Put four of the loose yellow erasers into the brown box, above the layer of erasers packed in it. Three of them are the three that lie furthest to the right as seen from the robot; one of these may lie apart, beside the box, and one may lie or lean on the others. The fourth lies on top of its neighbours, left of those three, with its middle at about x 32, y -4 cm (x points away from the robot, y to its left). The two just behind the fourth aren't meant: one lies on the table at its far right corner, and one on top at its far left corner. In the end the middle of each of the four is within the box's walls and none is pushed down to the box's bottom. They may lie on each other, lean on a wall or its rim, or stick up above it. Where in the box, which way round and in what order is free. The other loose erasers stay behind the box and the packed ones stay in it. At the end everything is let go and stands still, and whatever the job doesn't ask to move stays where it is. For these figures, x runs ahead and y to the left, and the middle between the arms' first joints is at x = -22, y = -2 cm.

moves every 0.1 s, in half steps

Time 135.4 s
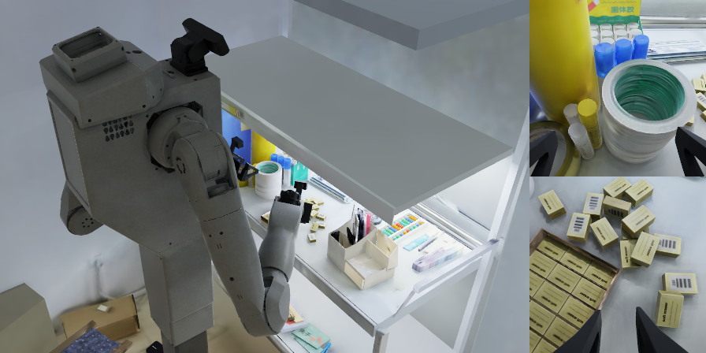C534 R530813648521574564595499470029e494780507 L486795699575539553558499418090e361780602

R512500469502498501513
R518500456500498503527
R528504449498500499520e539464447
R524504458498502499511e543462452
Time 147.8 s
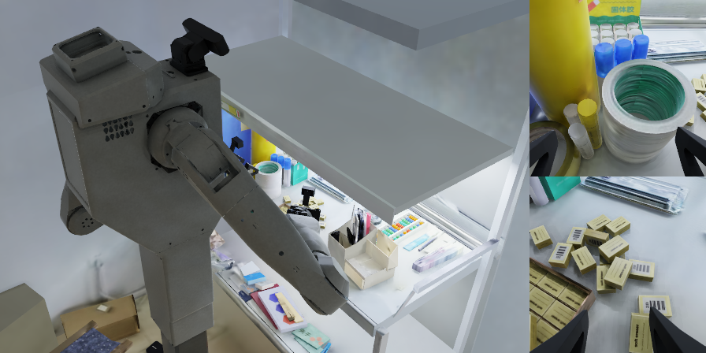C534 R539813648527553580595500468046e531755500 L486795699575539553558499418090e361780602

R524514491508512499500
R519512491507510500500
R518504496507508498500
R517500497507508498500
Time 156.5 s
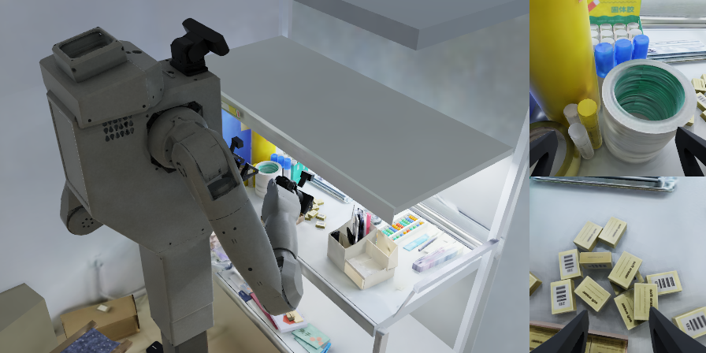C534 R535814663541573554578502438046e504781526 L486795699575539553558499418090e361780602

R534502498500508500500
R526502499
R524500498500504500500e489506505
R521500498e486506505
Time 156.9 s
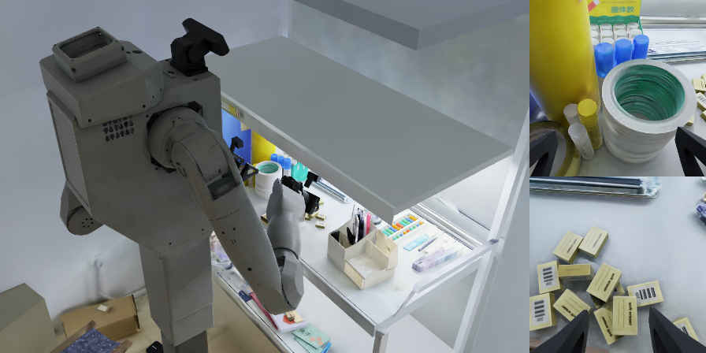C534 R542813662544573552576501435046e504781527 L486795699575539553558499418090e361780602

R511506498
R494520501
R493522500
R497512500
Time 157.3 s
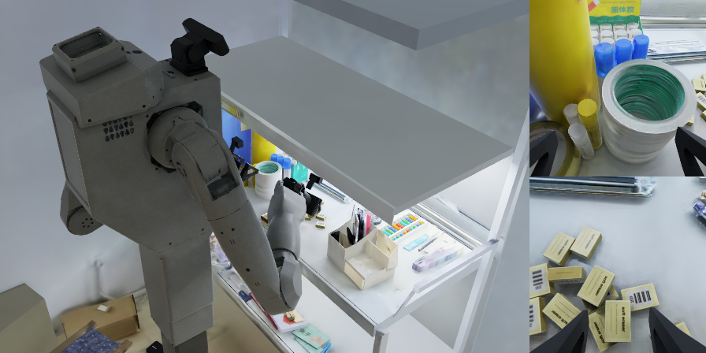C534 R543816662544573552576501435046e503782527 L486795699575539553558499418090e361780602

hold
hold
hold
R500508500
R500514500
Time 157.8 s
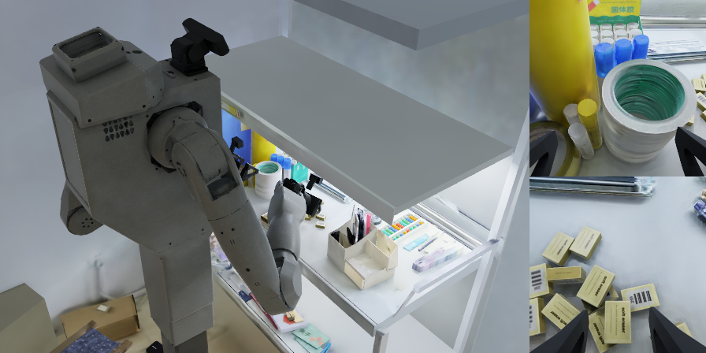C534 R543817662544573552575502434046e503782527 L486795699575539553558499418090e361780602

R498518499
R498516499
R498514499
R498516499e484506501
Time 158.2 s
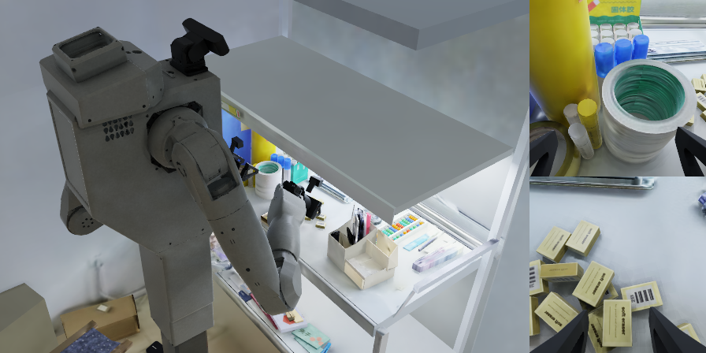C534 R543819662544573552575502434046e503782527 L486795699575539553558499418090e361780602

R498514499e483508503
R496512499
R498506499
hold
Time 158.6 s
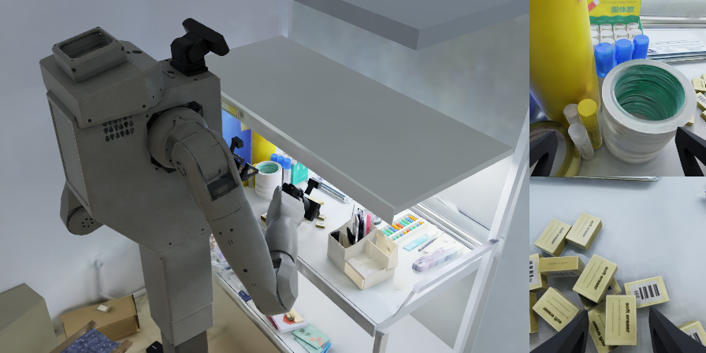C534 R542821662543573552576502435046e501783527 L486795699575539553558499418090e361780602

hold
hold
R503498500500502500470
R501500498500502500470
R500500500500502500483
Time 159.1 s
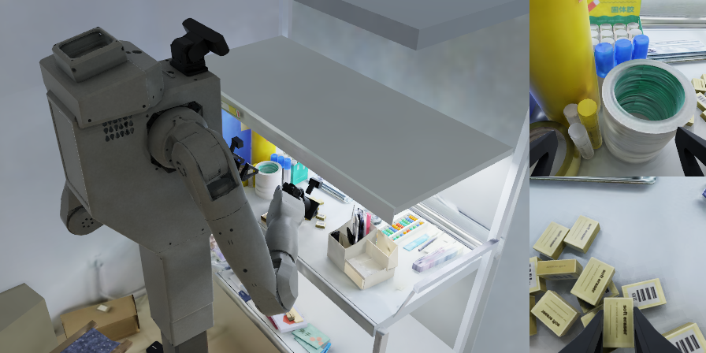C534 R543821662544573552575502434022e501783527 L486795699575539553558499418090e361780602

R497500500500500500495
R497500500500500500495
R498500499500500500495
R500484500500500500505
R500466500
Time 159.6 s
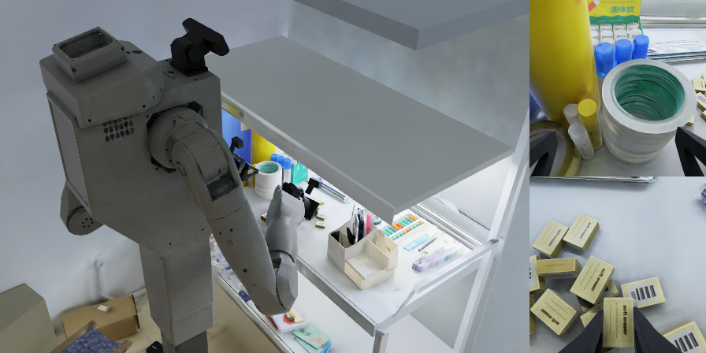C534 R542820662544574551575501434022e500783527 L486795699575539553558499418090e361780602

R487454498
R476448499501498498500
R445468497502494501500
R426488493502494501500
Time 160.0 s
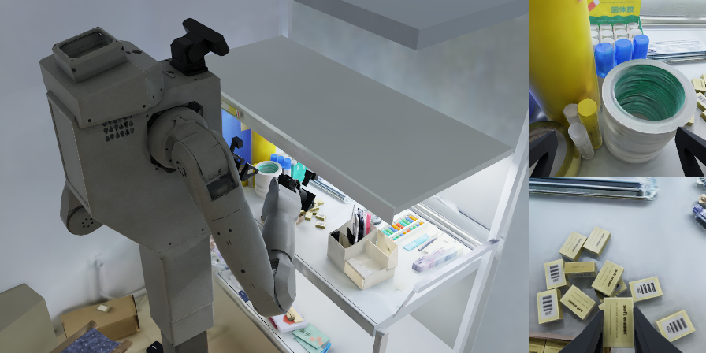C534 R537811661544573552576501435022e498784526 L486795699575539553558499418090e361780602

R425502490e453514486
R423506490499496502500e445516487
R422504492
R426500493502496501500
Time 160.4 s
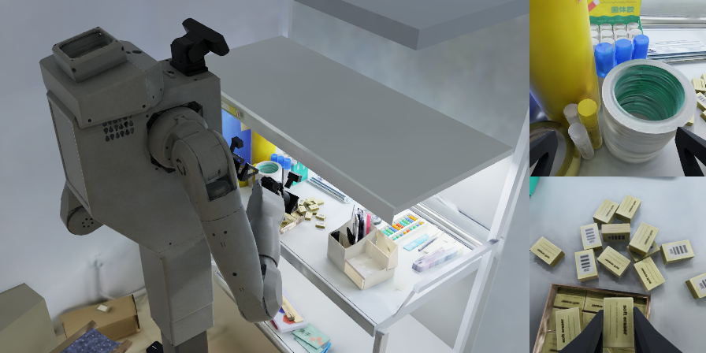C534 R523813659543573553578501437022e489786524 L486795699575539553558499418090e361780602

R433502493
R446502493502496501500e450510491
R458502494e448510494
R458502496
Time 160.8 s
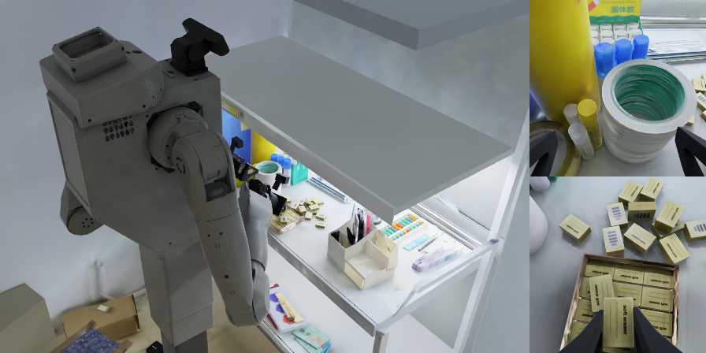C534 R513814658541573554579501438022e482787522 L486795699575539553558499418090e361780602

R465502497
R480502497500498500500
R487506501e474504498
R490510500e470504498
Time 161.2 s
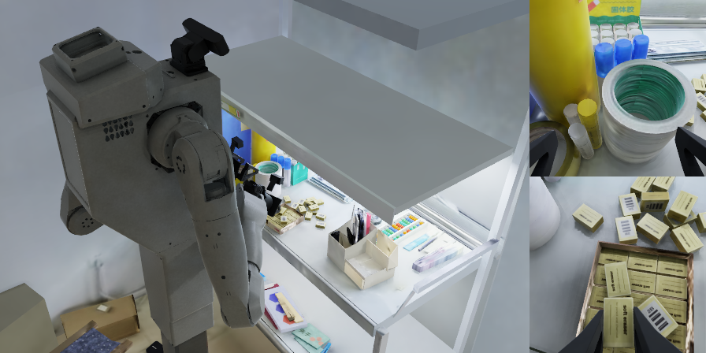C534 R509814658541573555579501439022e478788521 L486795699575539553558499418090e361780602

R484514498499498502500
R481514499
R488512499
R496506499e480502497
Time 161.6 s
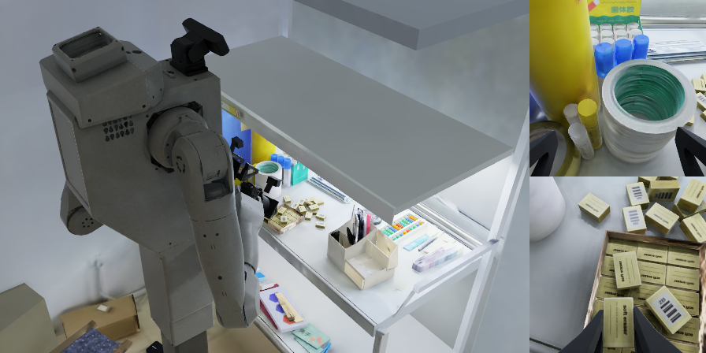C534 R507816658540573555580501440022e475788521 L486795699575539553558499418090e361780602

Re481502499
R496502499
hold
hold
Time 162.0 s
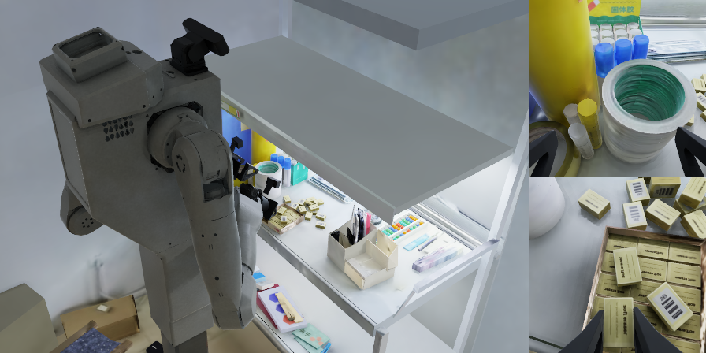C534 R506817657540574555580501440022e473788520 L486795699575539553558499418090e361780602

hold
R500504500
R500512500
R500512500
R500510500
R502506501
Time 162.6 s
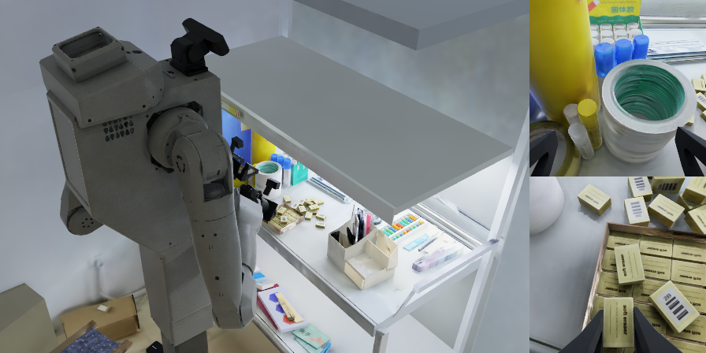C534 R506818658539574555580502440022e473788520 L486795699575539553558499418090e361780602

R500506500501500498514e486502499
R500504500501500498512e484502498
R500502497500500500508
R497502498
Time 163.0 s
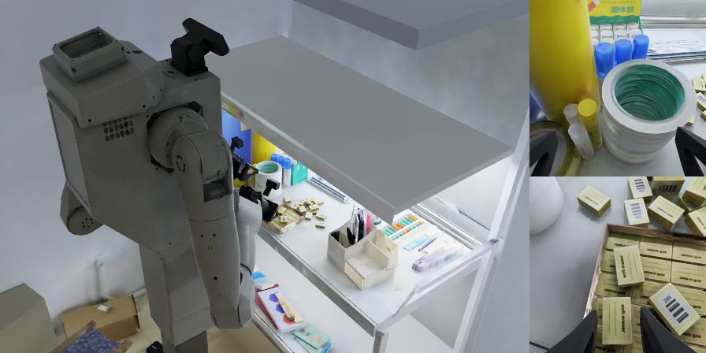C534 R506819658540573555580501440033e472789520 L486795699575539553558499418090e361780602

hold
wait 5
R500484500
R500468500
R521464498502494501506
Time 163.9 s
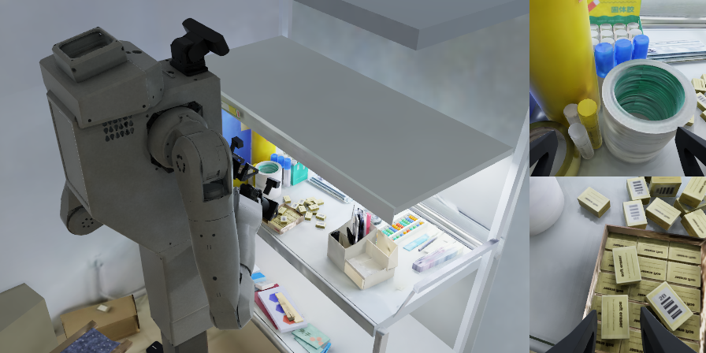C534 R506816657539574555581501441034e473788520 L486795699575539553558499418090e361780602

R541470498502490501506
R570486492500488497511e571488485
R591494487499490494509
R580498489500490497505
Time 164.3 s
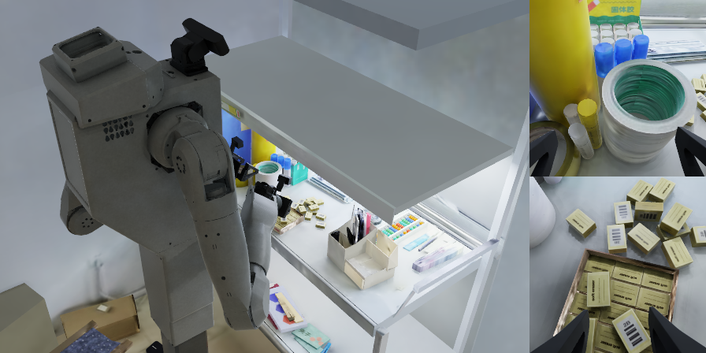C534 R517813657533573559585503448045e484786518 L486795699575539553558499418090e361780602

R577500487500490497510
R575502488500488497509e608462475
R579502486498490496505e615454475
R594498487499490494505
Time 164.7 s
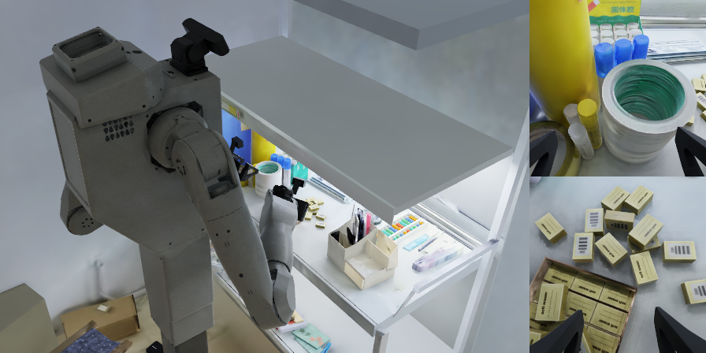C534 R527814655528574561589504455054e499781514 L486795699575539553558499418090e361780602

R593494489501490496500
R575498488500492497500
R553500492498496496500e565462489
R539506494500494497500e562462491
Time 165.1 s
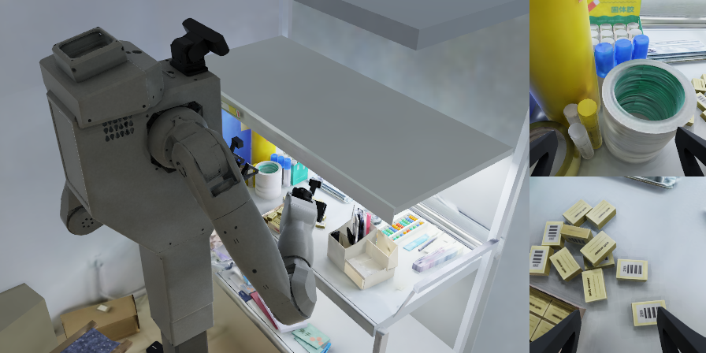C534 R541815653525573563592503461058e513773511 L486795699575539553558499418090e361780602

R532510496500492497500
R546506494501496496500
R531510495500496497500e535474496
R520508497e535474496
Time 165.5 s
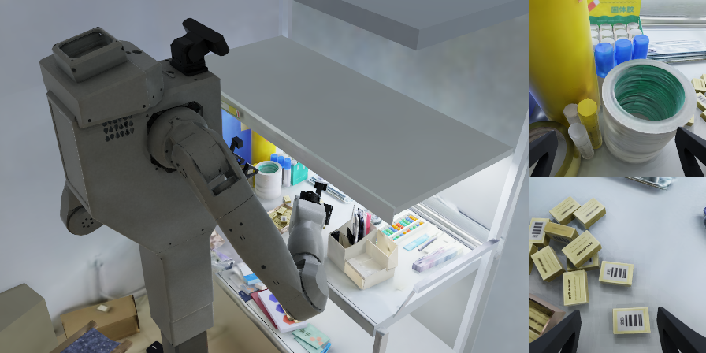C534 R546816652523573564593502464058e519769510 L486795699575539553558499418090e361780602

R520506497498496499500
R520498500
R513504499
R502512501
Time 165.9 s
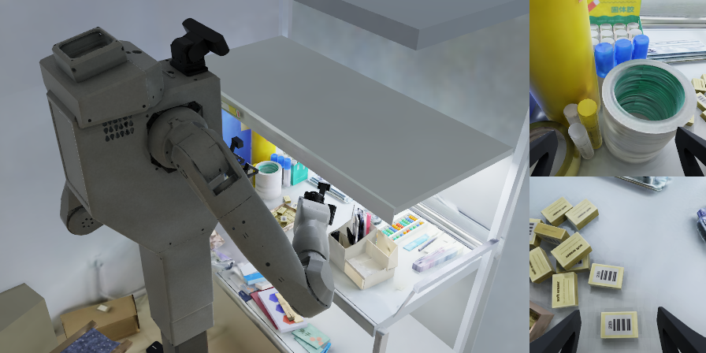C534 R549817652522573564594502465058e523766510 L486795699575539553558499418090e361780602

R500518500
R497512500e512492501
R500504500e513490499
hold
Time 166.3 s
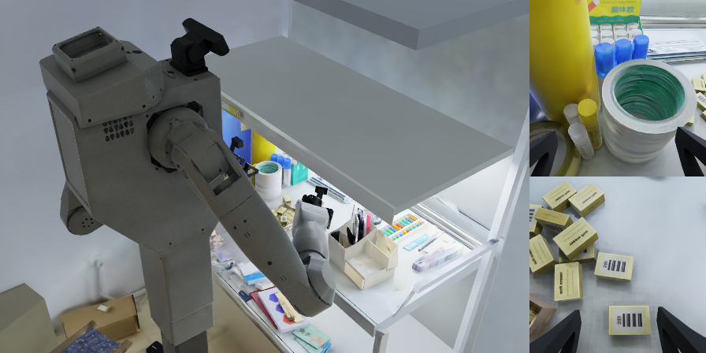C534 R547820652521574564594503466058e524766510 L486795699575539553558499418090e361780602

R512492501
R509494502
R504498501
hold
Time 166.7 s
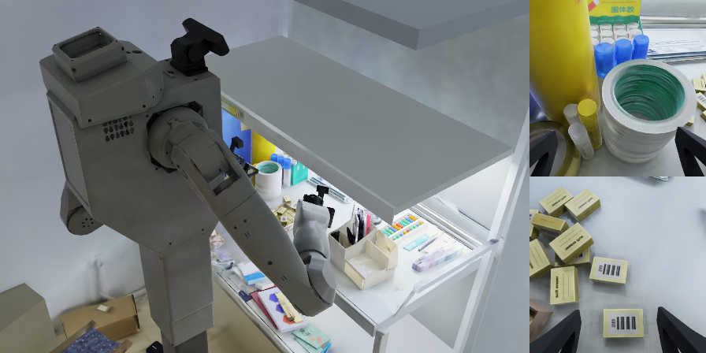C534 R548820652522573564594502466058e524766510 L486795699575539553558499418090e361780602

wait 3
R500506500
R500512500
R500518500
R497518500
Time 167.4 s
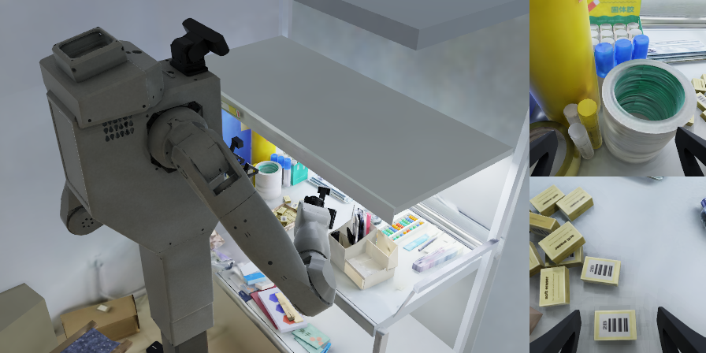C534 R550821652523573564594501465058e524766510 L486795699575539553558499418090e361780602

R496516499
R494516501
R494516501e506496502
R493512502e509494502
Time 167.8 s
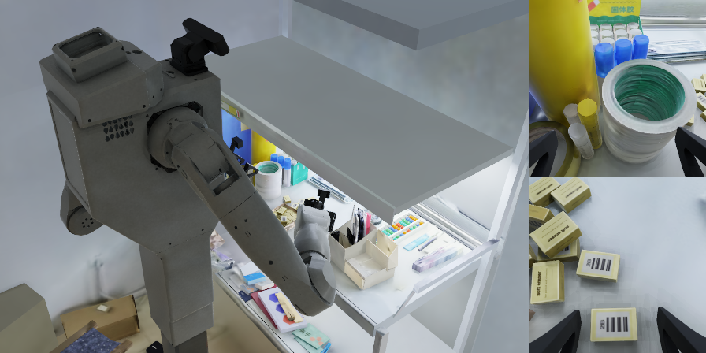C534 R549824652522573564594501466058e524766510 L486795699575539553558499418090e361780602

R496502502
R503496502
hold
hold
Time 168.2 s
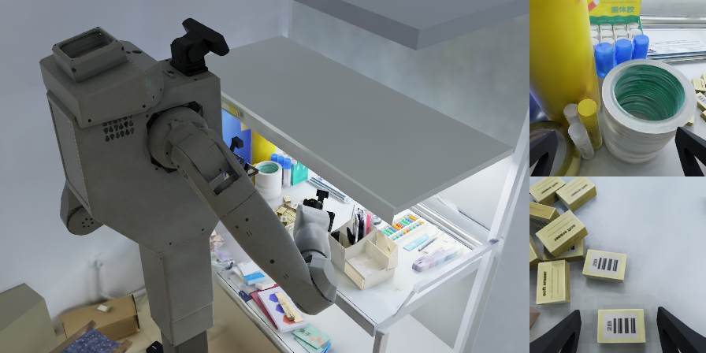C534 R548824652522573564594501466058e525765511 L486795699575539553558499418090e361780602

hold
R500500500502500501469
R500500500500500500469
R501500498500500500482
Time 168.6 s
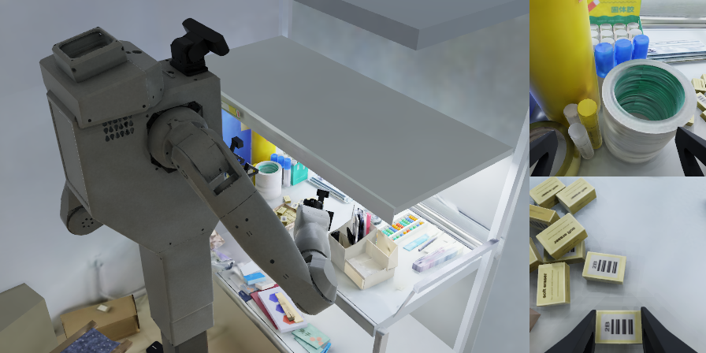C534 R549824652522573565594502466033e525765511 L486795699575539553558499418090e361780602

R498500499500500500495
R498502499500500500495
R500500500500500500495
R500484500500500500505
R500466500
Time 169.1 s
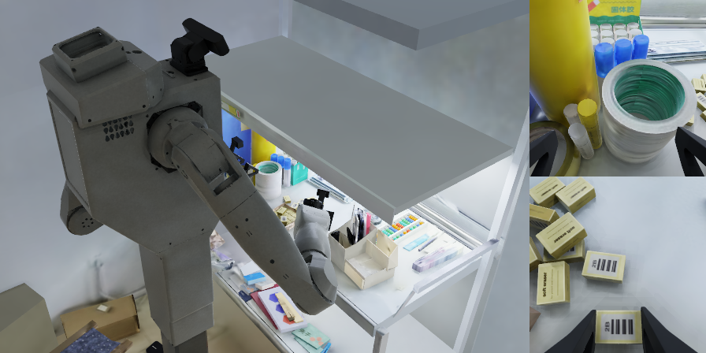C534 R548823652522573564594502465033e525765510 L486795699575539553558499418090e361780602

R493446502
R487436508
R458454516
R437474525500502500500
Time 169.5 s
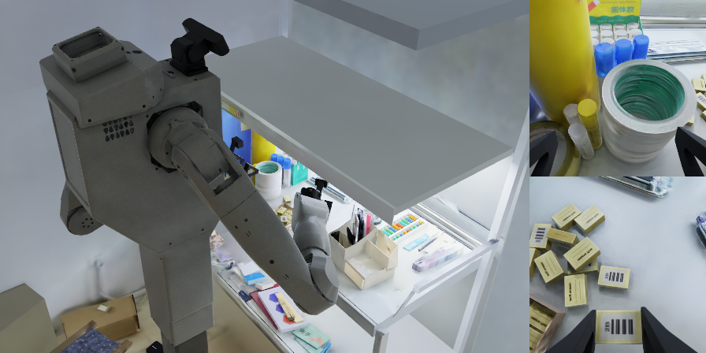C534 R546813653525573563593500464033e525765510 L486795699575539553558499418090e361780602

R426488530
R412500532e485520527
R425502527e495510524
R446500523
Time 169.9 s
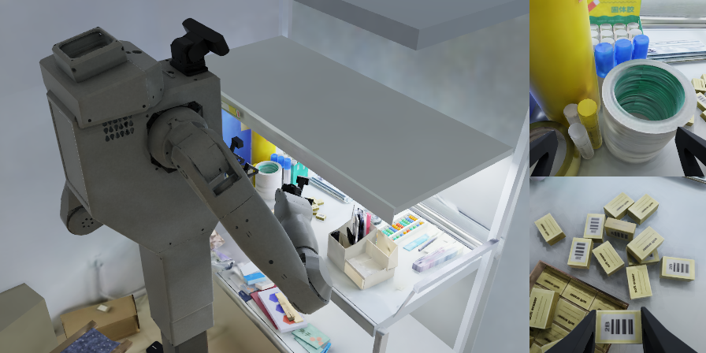C534 R531814657522575563593502464033e522769515 L486795699575539553558499418090e361780602

R475490521
R474494518
R472502514
R476508509503500500500e507498510
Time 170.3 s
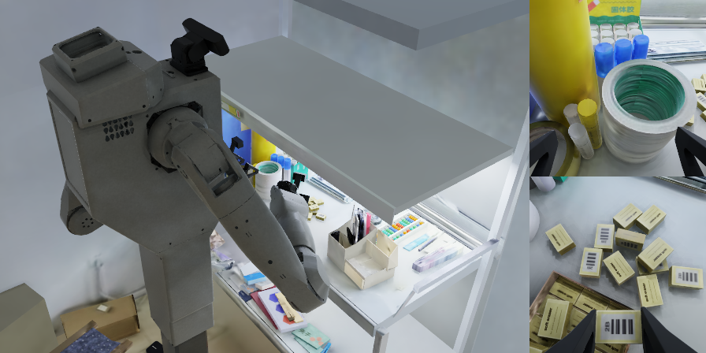C534 R528813660524574563593501464033e521770517 L486795699575539553558499418090e361780602

R478514506e511494508
R482510507
R500502507
R497506508
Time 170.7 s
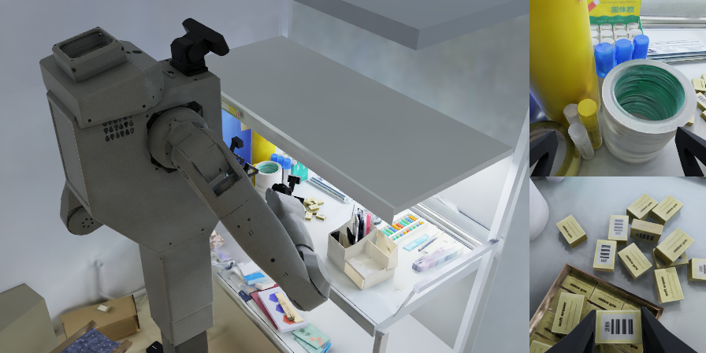C534 R524816660524573564593502464033e522770518 L486795699575539553558499418090e361780602

R491508506
R492504507
R495500504e505498506
R496500502
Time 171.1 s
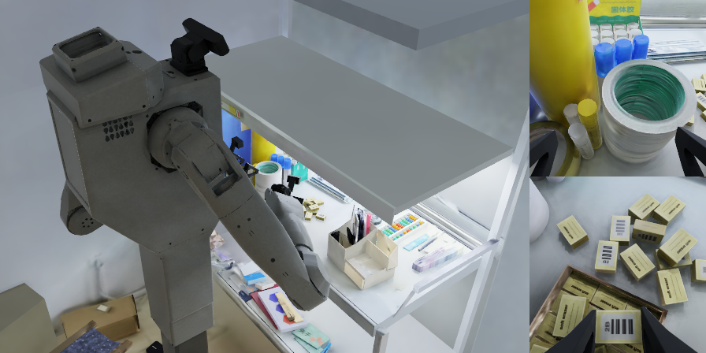C534 R523816661524573564593502464033e521770518 L486795699575539553558499418090e361780602

hold
R500498503
hold
R502506501
R502512501
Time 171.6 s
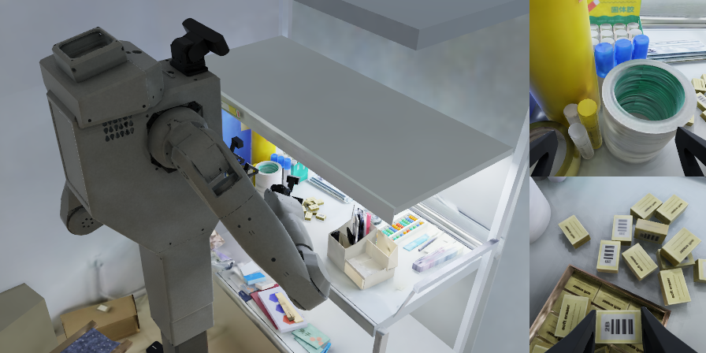C534 R524817661524573564593502463033e522770519 L486795699575539553558499418090e361780602

R502514501
R497514500
R497514500
R497508500499500502514
